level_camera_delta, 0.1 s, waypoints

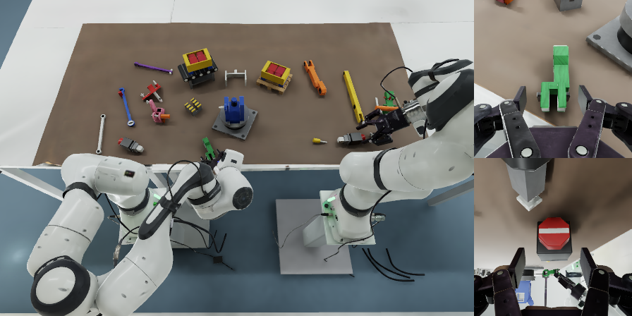R 475 940 533, -72 69 -7, 9 -2 -100, 63. L -121 953 455, -35 62 70, 89 0 45, 64. Camera 982, -2 91 42, 100 2 0

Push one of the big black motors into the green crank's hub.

R492511499500500498501 L498510504496500498501
